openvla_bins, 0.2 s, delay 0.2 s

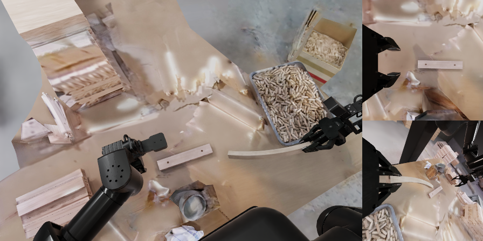R 432 90 818, -65 56 51, -4 -69 72, 19. L -153 153 876, 10 32 94, 35 88 -33, 64. Camera 1015, 0 -36 -93

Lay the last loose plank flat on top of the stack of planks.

154 127 135 159 115 96 0 165 125 145 128 129 130 153
